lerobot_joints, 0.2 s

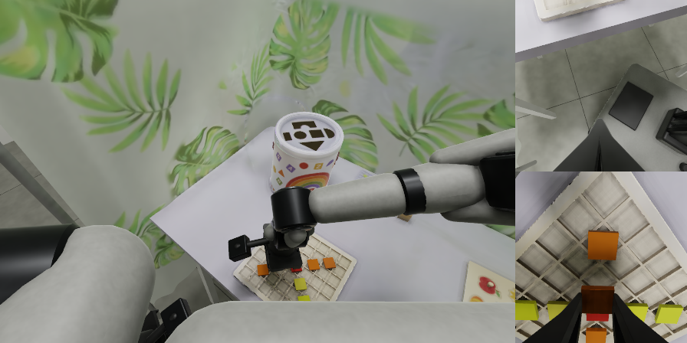R joints -53 21 -91 -109 19 71 -24, 324 9 49, 0 1 -100, 99 13 0, 24. L joints 15 105 -57 -133 13 -17 8, 185 189 26, 38 -60 -71, -84 -54 0, 0. Torso joints 640. Base. Camera 66 58 619, 69 0 -72, 0 -100 0
{"right_j1.pos": -53.1, "right_j2.pos": 21.2, "right_j3.pos": -91.1, "right_j4.pos": -109.2, "right_j5.pos": 19.1, "right_j6.pos": 70.7, "right_j7.pos": -23.9, "right_grip.pos": 27, "left_j1.pos": 14.8, "left_j2.pos": 104.8, "left_j3.pos": -57.0, "left_j4.pos": -132.9, "left_j5.pos": 13.4, "left_j6.pos": -17.2, "left_j7.pos": 7.8, "left_grip.pos": 0, "t1.pos": 640.0, "forward.pos": 0.0, "left.pos": 0.0, "turn_left.pos": 0.0}

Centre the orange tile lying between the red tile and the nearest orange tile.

{"right_j1.pos": -52.5, "right_j2.pos": 21.2, "right_j3.pos": -91.2, "right_j4.pos": -108.0, "right_j5.pos": 19.0, "right_j6.pos": 70.7, "right_j7.pos": -23.7, "right_grip.pos": 23, "left_j1.pos": 14.8, "left_j2.pos": 104.8, "left_j3.pos": -57.0, "left_j4.pos": -132.9, "left_j5.pos": 13.4, "left_j6.pos": -17.2, "left_j7.pos": 7.8, "left_grip.pos": 0, "t1.pos": 640.0, "forward.pos": 0.0, "left.pos": 0.0, "turn_left.pos": 0.0}
